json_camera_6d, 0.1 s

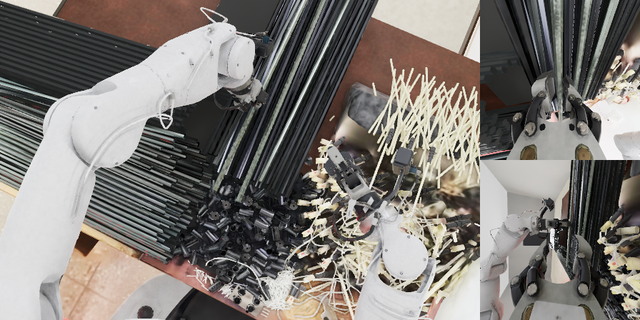R 191 -12 985, -44 -80 42, 32 29 90, 44. L 33 -133 1123, 27 27 93, 88 33 -35, 12. Camera 1216, 0 -24 -97
{"right": {"position": [0.191, -0.012, 0.985], "rotation": [0.838, -0.530, -0.126, 0.321, 0.293, 0.900], "gripper": 0.044}, "left": {"position": [0.033, -0.133, 1.123], "rotation": [0.399, -0.906, 0.144, 0.877, 0.331, -0.348], "gripper": 0.012}}

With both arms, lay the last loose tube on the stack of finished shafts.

{"right": {"position": [0.191, -0.012, 0.985], "rotation": [0.838, -0.530, -0.126, 0.321, 0.294, 0.900], "gripper": 0.044}, "left": {"position": [0.034, -0.135, 1.125], "rotation": [0.397, -0.905, 0.150, 0.878, 0.328, -0.348], "gripper": 0.000}}
